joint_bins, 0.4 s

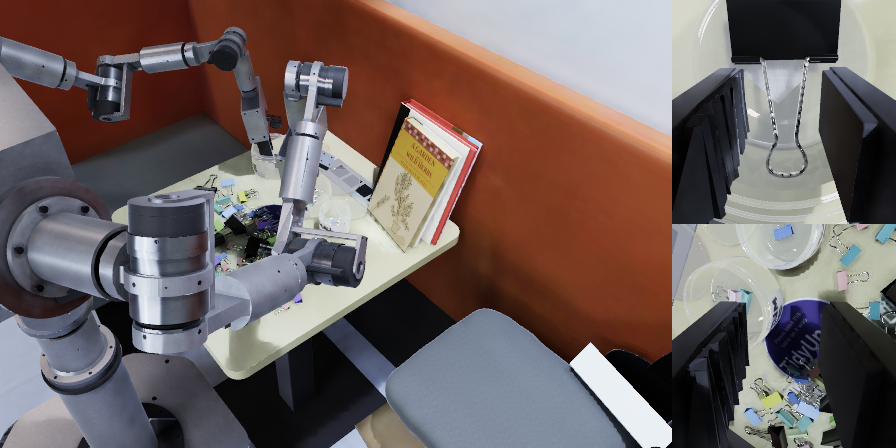R joints 157 -98 -90 -71 18 112 96, 451 -57 168, 23 22 -95, -81 -50 -31, 30. L joints 31 91 -65 -59 -33 94 -15, 523 208 50, 12 -8 -99, -55 -84 0, 30. Camera -107 -822 939, 46 56 -69, 77 -64 -1

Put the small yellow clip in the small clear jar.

128 128 128 128 128 128 128 105 125 125 126 117 125 141 125 104
